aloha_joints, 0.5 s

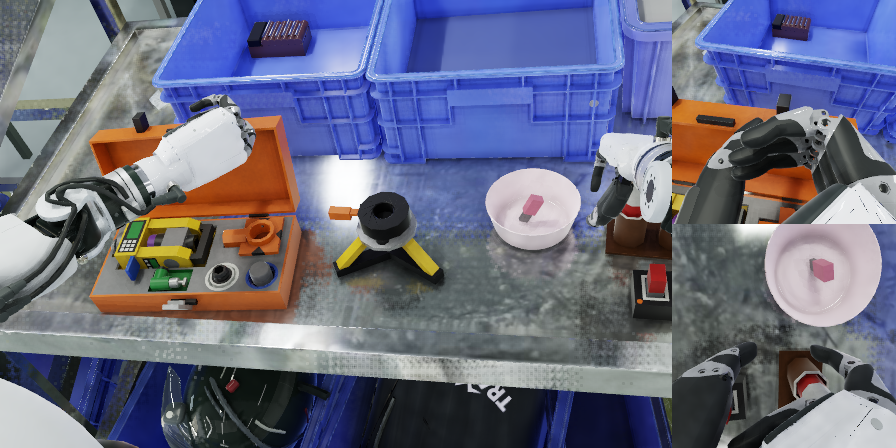R joints -73 -54 67 -86 -1 36 40, 579 -299 98, 15 27 -95, 98 -17 11, 38, tips 14 95 191, 13 162 201, -3 112 149, -21 118 147, -39 122 154. L joints -97 36 -118 -73 -71 12 15, 680 149 180, 82 11 -56, 13 -99 -1, 33, tips 74 106 181, 67 165 186, 66 116 142, 83 113 134, 100 129 128. Camera 3 -176 721, 66 21 -72, 10 -98 -19
[-1.696, 0.628, -2.056, -1.273, -1.237, 0.202, 0.257, 0.35, 0.074, 0.106, 0.181, 0.067, 0.165, 0.186, 0.066, 0.116, 0.142, 0.083, 0.113, 0.134, 0.100, 0.129, 0.128, -1.273, -0.940, 1.175, -1.509, -0.009, 0.631, 0.698, 0.38, 0.014, 0.095, 0.191, 0.013, 0.162, 0.201, -0.003, 0.112, 0.149, -0.021, 0.118, 0.147, -0.039, 0.122, 0.154]

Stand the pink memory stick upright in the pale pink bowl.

[-1.696, 0.628, -2.056, -1.273, -1.237, 0.202, 0.257, 0.31, 0.074, 0.106, 0.181, 0.067, 0.165, 0.186, 0.066, 0.116, 0.142, 0.083, 0.113, 0.134, 0.100, 0.129, 0.128, -1.455, -0.534, 1.422, -1.008, 0.188, 0.277, 0.841, 0.26, 0.014, 0.099, 0.191, 0.012, 0.158, 0.201, -0.003, 0.112, 0.149, -0.021, 0.118, 0.147, -0.039, 0.122, 0.154]
